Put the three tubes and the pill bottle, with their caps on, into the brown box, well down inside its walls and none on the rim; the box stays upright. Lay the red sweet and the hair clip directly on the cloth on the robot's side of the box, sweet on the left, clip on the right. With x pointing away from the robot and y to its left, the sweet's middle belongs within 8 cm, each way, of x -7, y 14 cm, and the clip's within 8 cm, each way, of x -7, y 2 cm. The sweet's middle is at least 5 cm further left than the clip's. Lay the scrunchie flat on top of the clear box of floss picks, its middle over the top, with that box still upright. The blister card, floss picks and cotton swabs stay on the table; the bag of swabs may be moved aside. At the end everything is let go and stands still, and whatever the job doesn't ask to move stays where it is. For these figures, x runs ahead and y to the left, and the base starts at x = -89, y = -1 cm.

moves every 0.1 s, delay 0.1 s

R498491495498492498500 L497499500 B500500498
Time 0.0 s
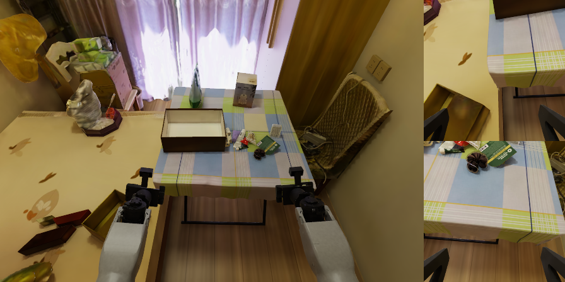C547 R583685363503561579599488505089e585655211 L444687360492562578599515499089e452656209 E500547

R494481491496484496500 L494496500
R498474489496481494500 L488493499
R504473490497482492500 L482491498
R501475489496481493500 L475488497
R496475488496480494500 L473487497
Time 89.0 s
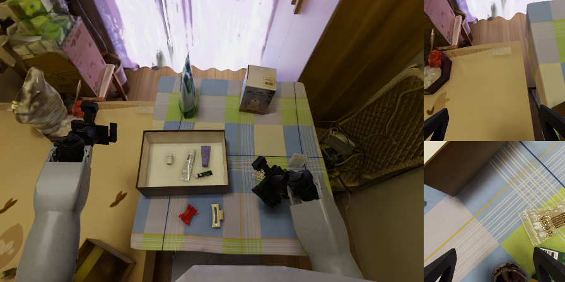C561 R550686307467589531570501571074e580646183 L406663356493562578599515498089e421642206 E500562

R533509485499505499500e478496480
R530509484498506499500
R513506486498503501500
R514504490499504499500e478498491
R518503493499507498500e470498493
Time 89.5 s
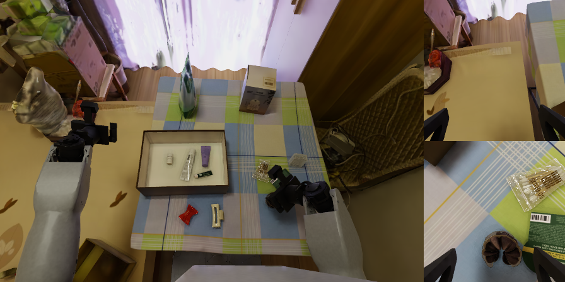C561 R567691300475592531576498564074e574644176 L406663356493562578599515498089e421642206 E500562

R507508495499506500500
R494513497
R498514498
R501510498e488500500
R501507499e488500501
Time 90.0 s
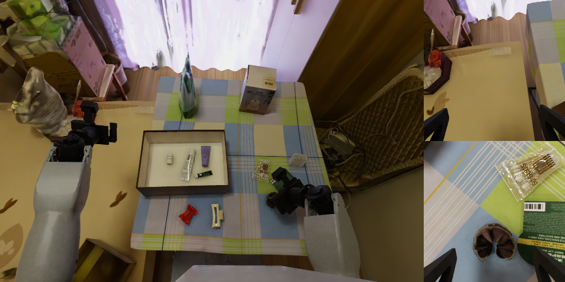C561 R567694300475591532578499562074e567644175 L406663356493562578599515498089e421642206 E500562

R499507500
R497507499
R499508499
R500508500
R500507500
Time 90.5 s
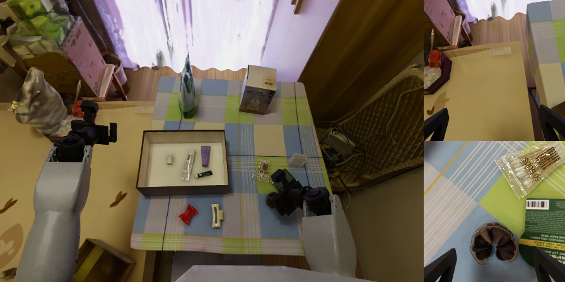C561 R566698300475592532578500562074e564644175 L406663356493562578599515498089e421642206 E500562

R500503499
hold
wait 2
R501512500
R502524501
R500529499
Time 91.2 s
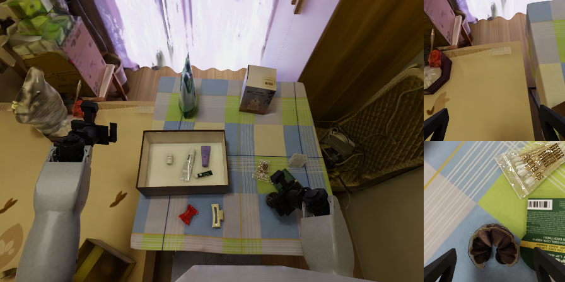C561 R567705299475592532578500562074e564644176 L406663356493562578599515498089e421642206 E500562

R499525499e505501502
R499517501e509501501
R500514500
R503508500500499499495
R502503500500499500495
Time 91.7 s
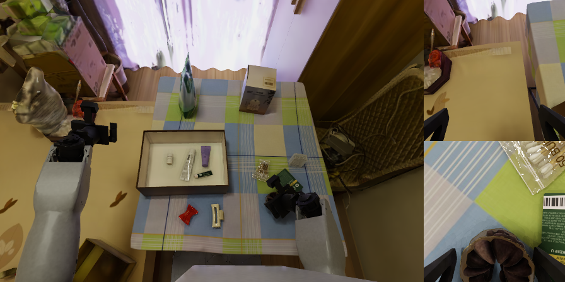C561 R566712299474591532578501562071e564644177 L406663356493562578599515498089e421642206 E500562

R501500500500499500495
R502500501500500500495
R502499501500500500495
R501499500500500500495
R501500500500500500495
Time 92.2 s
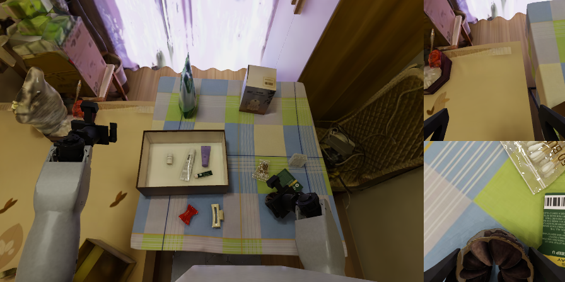C561 R566712300474591532578500562063e564644177 L406663356493562578599515498089e421642206 E500562

R501500500500500500495
R501500500500500500495
R501500500500500500495
R500500500500500500495
R500500500500500500495
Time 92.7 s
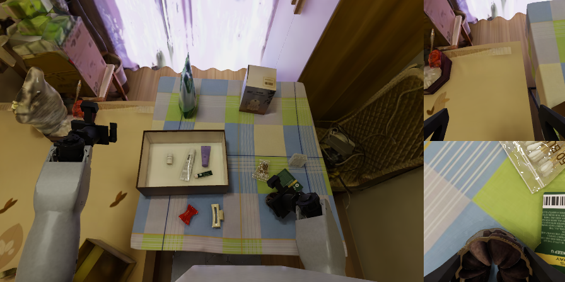C561 R566712300474591532578500562054e564644177 L406663356493562578599515498089e421642206 E500562

R500500500500500500495
R500500500500500500495
R500500500500500500495
R500500500500500500508
R500486500
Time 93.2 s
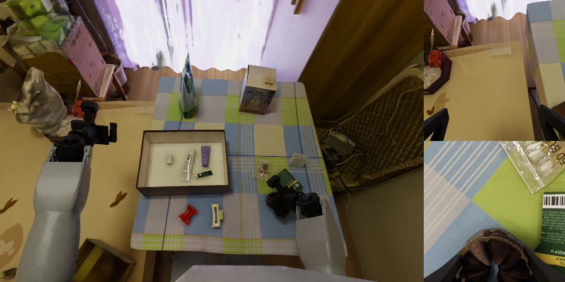C561 R566711299474591532578501562053e565644176 L406663356493562578599515498089e421642206 E500562

R500471500
R500455501
R500449501
R500468500
R501489499
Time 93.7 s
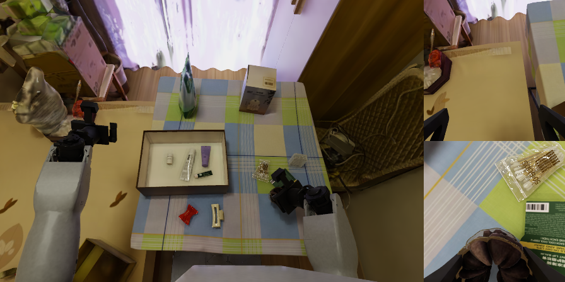C561 R566693301474591533578500563053e568644176 L406663356493562578599515498089e421642206 E500562

R500503497
R500503498
hold
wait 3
R507494511500494500500
R515488522500489500500
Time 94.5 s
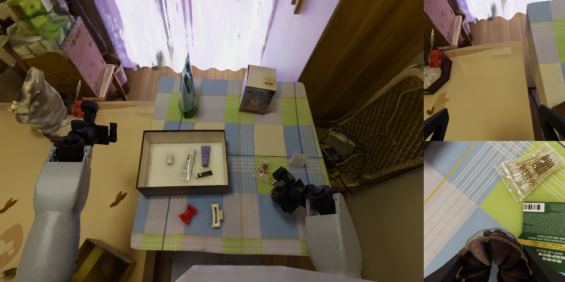C561 R566694300471591529575503566053e572645178 L406663356493562578599515498089e421642206 E500562

R516489521501491498500e517507524
R519486525503492497500e513507526
R511486523501489501500
R511486524500485502500
R526485531501486498500
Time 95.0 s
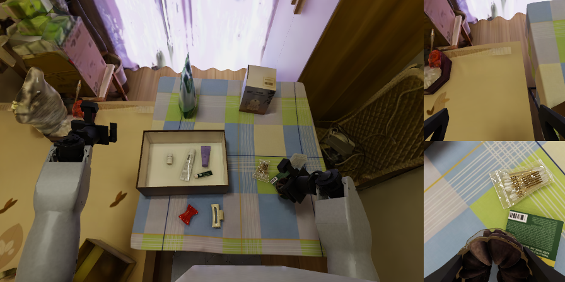C561 R574689310466591523560502580053e583647191 L406663356493562578599515498089e421642206 E500562

R528482535502487498500
R523482534501487499500
R517487525501491499500
R517488524501493499500e537492527
R517487526501492500500e541489531
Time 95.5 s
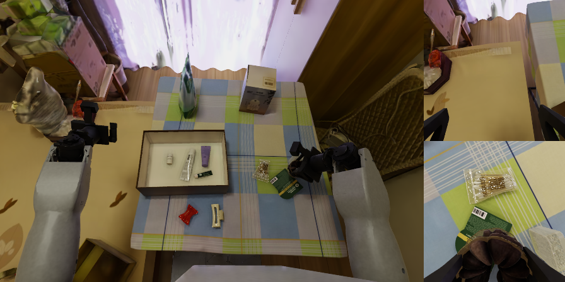C561 R582682323463591519545500589053e600645208 L406663356493562578599515498089e421642206 E500562

R522487529500490499500e543486536
R533484535501490498500
R527481535502490499500
R517485527501491500500e531483532
R510490518500490500500e532482525
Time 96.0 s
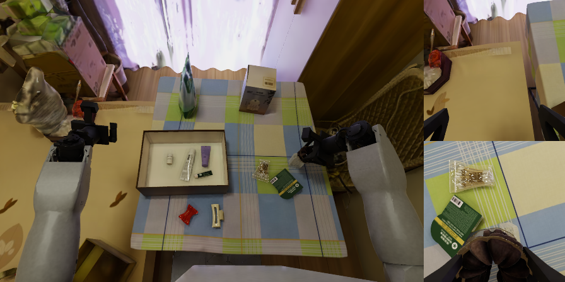C561 R590676337460591512529500596053e614640221 L406663356493562578599515498089e421642206 E500562

R512493512500488499500
R515502509501494498500
R505510504e514491504
R497513500e514492500
R499510497
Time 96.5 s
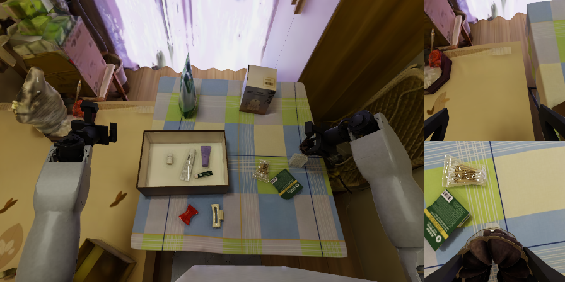C561 R592679339459591509520499598053e621636226 L406663356493562578599515498089e421642206 E500562

R508506501
R503505501
R501507501e508495501
R500507501e509494502
R502507500
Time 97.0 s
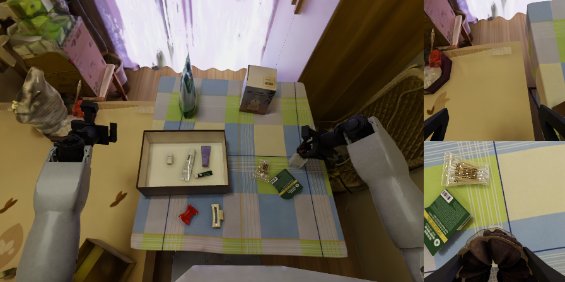C561 R593683338460591508520500598053e624634226 L406663356493562578599515498089e421642206 E500562

R504504501
hold
hold
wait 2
R502504503
R503509504
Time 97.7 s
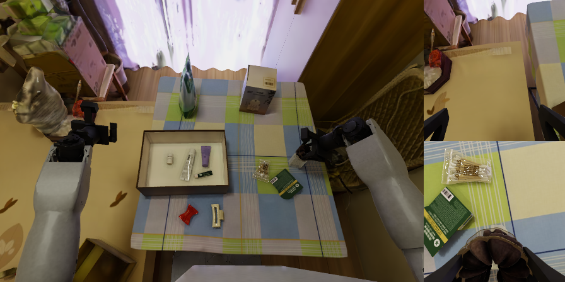C561 R594684338460591509521500598053e625634226 L406663356493562578599515498089e421642206 E500562

R504509505
R501508503
R499507502e503498504
R497506500e503497503
R499506499
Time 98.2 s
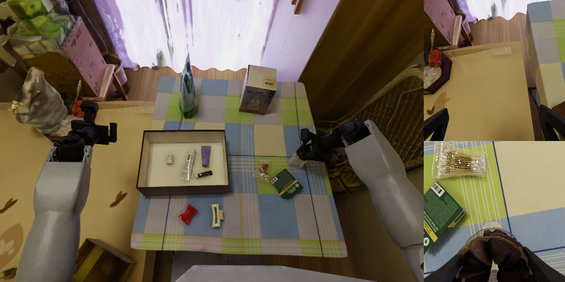C561 R594689339460591509521500598053e625633227 L406663356493562578599515498089e421642206 E500562

R503506501
R503506501
R501502501
hold
hold
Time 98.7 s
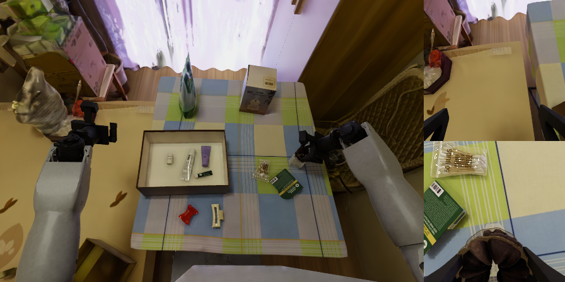C561 R596691339460591509522500598053e625633227 L406663356493562578599515498089e421642206 E500562

hold
R499499501499500500523
R500500500499500500523
R500500500500500500515
hold
hold
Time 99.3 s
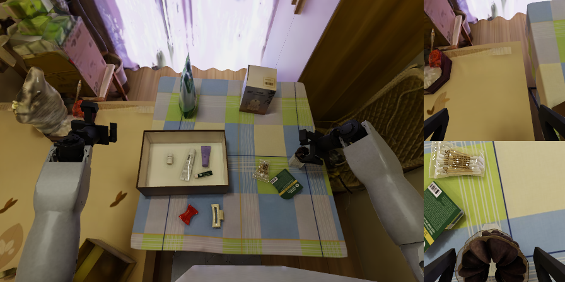C561 R596690340460591509522499598075e625633228 L406663356493562578599515498089e421642206 E500562

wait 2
R500488500
R499476500
R500462500
R503455501
R503450501e526481505
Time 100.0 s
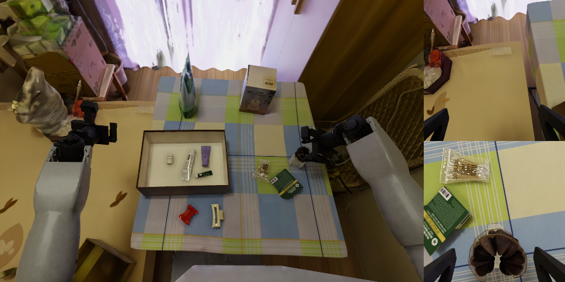C561 R595679339460591508521501598075e628631228 L406663356493562578599515498089e421642206 E500562

R503448502e530477507
R505466502
R506486503
hold
R498504497
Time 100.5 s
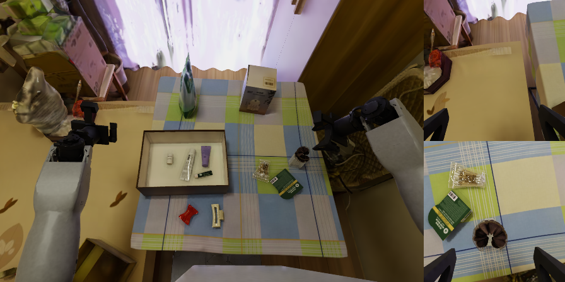C561 R596665341461591510521499598075e636625230 L406663356493562578599515498089e421642206 E500562

R499502498
hold
hold
hold
hold
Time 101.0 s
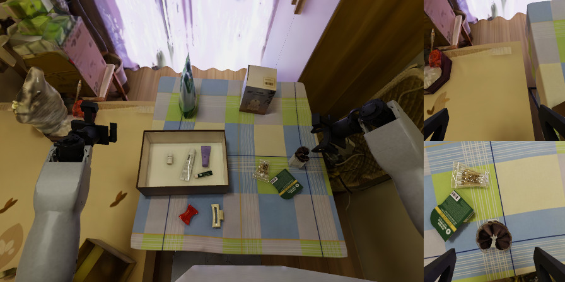C561 R596665340461591509521499598075e636625229 L406663356493562578599515498089e421642206 E500562

hold
hold
hold
hold
hold
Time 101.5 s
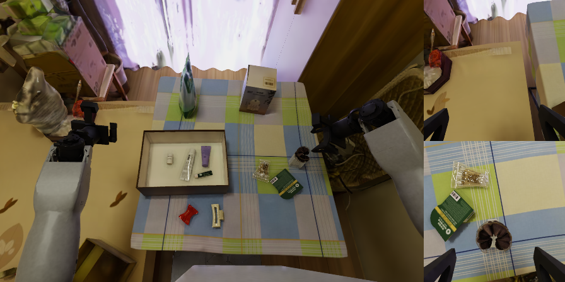C561 R596665340461591509521499598075e636625229 L406663356493562578599515498089e421642206 E500562

hold
hold
hold
hold
hold
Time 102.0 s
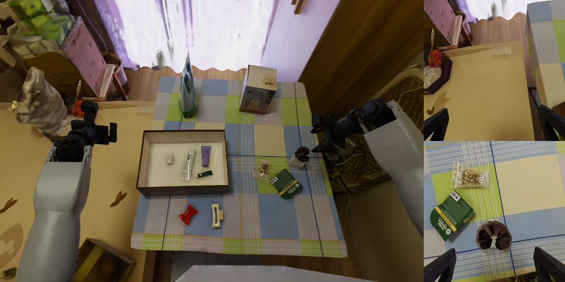C561 R596665340461591509521499598075e636625229 L406663356493562578599515498089e421642206 E500562

done
